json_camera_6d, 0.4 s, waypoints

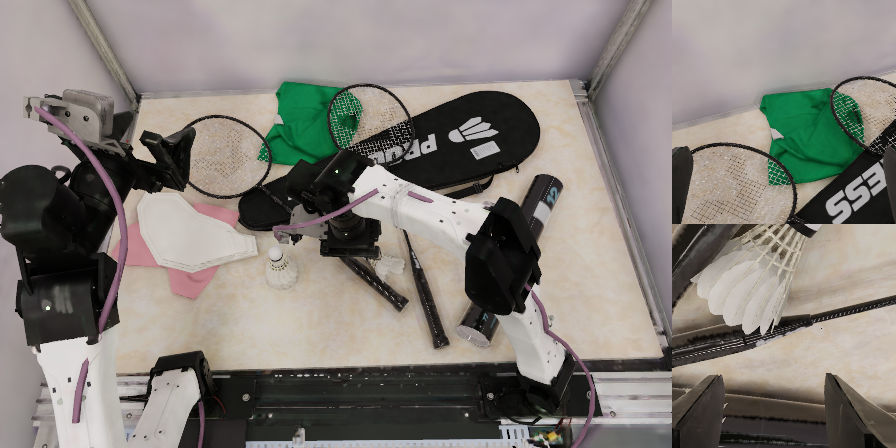R 69 37 923, 13 37 92, 7 -93 36, 42. L -232 -126 630, 28 -88 38, 96 25 -14, 86. Camera 953, -4 -48 -88
{"right": {"position": [0.069, 0.037, 0.923], "rotation": [-0.989, -0.013, 0.149, 0.067, -0.930, 0.362], "gripper": 0.042}, "left": {"position": [-0.232, -0.126, 0.630], "rotation": [-0.028, -0.409, -0.912, 0.959, 0.248, -0.141], "gripper": 0.086}}

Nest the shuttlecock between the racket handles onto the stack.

{"right": {"position": [0.080, 0.036, 0.946], "rotation": [-0.866, -0.384, 0.319, 0.493, -0.761, 0.421], "gripper": 0.041}, "left": {"position": [-0.232, -0.126, 0.630], "rotation": [-0.028, -0.407, -0.913, 0.959, 0.247, -0.140], "gripper": 0.087}}
